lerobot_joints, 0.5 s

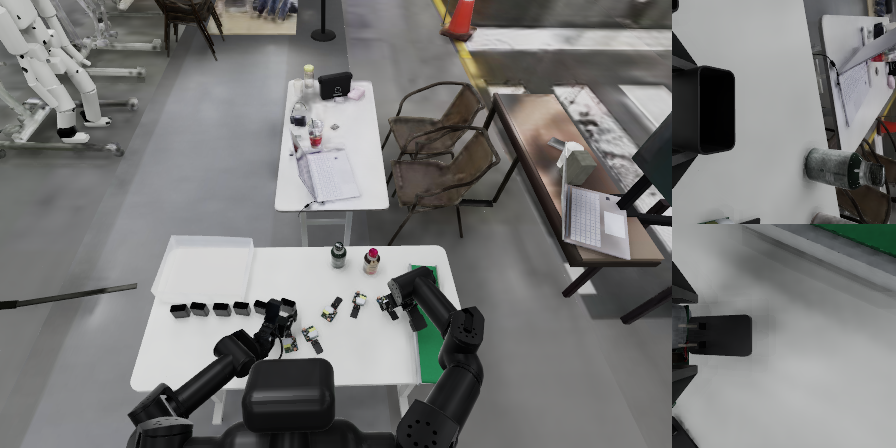R joints -67 -40 82 -61 108 -58 -9, 534 -313 49, 21 16 -96, -41 91 6, 46. L joints -20 31 -53 -91 47 19 25, 523 72 51, 80 -31 -51, -36 -93 0, 56. Camera -62 -56 1307, 62 -4 -78, -3 -100 3
{"right_j1.pos": -66.8, "right_j2.pos": -40.1, "right_j3.pos": 81.7, "right_j4.pos": -60.6, "right_j5.pos": 108.4, "right_j6.pos": -58.1, "right_j7.pos": -9.0, "right_grip.pos": 43, "left_j1.pos": -20.1, "left_j2.pos": 31.0, "left_j3.pos": -52.5, "left_j4.pos": -91.3, "left_j5.pos": 46.8, "left_j6.pos": 18.7, "left_j7.pos": 25.4, "left_grip.pos": 52}

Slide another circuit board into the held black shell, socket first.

{"right_j1.pos": -70.3, "right_j2.pos": -30.6, "right_j3.pos": 74.2, "right_j4.pos": -45.9, "right_j5.pos": 93.5, "right_j6.pos": -75.1, "right_j7.pos": 5.3, "right_grip.pos": 1, "left_j1.pos": -20.8, "left_j2.pos": 34.7, "left_j3.pos": -54.3, "left_j4.pos": -95.8, "left_j5.pos": 46.5, "left_j6.pos": 20.2, "left_j7.pos": 20.0, "left_grip.pos": 14}
